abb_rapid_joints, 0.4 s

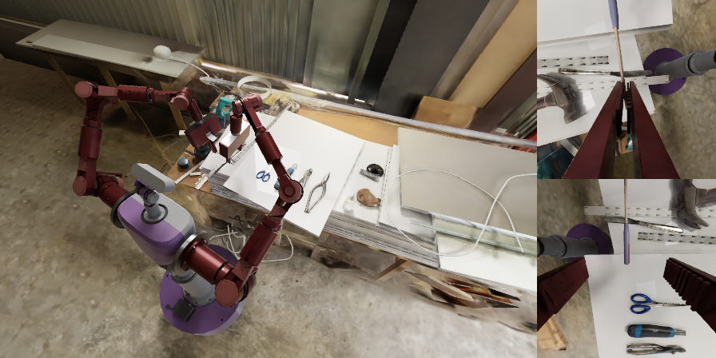R joints 41 86 7 -60 118 103 -27, 440 -27 368, -1 18 -98, 100 3 0, 79. L joints 130 -72 -153 -84 -141 69 43, 435 97 328, -3 -32 -95, -100 8 0, 3. Camera -90 -563 1241, 47 31 -82, 55 -84 0
T_ROB_R: MoveAbsJ [41.2,86.2,7.2,-60.1,118.1,102.7,-27.4], vmax, fine, tool0;
T_ROB_R: g_MoveTo 79.5;
T_ROB_L: MoveAbsJ [130.2,-72.2,-153.2,-83.5,-140.5,69.4,43.2], vmax, fine, tool0;
T_ROB_L: g_MoveTo 2.8;

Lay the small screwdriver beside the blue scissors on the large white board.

T_ROB_R: g_MoveTo 79.4;
T_ROB_L: MoveAbsJ [130.3,-73.5,-152.9,-82.0,-141.9,69.6,46.3], vmax, fine, tool0;
T_ROB_L: g_MoveTo 0.0;
